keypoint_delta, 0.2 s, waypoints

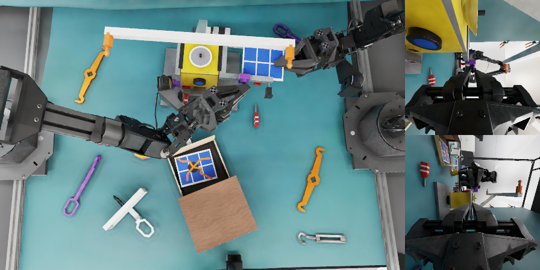R 178 636 288, -93 -2 -35, 3 -100 -1, 3. L 87 618 221, 81 0 59, 1 -100 -1, 8. Camera 778, 0 98 20, 100 0 0

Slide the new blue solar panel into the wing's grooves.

R490498504502495498502504498 L497511500499515501498499500
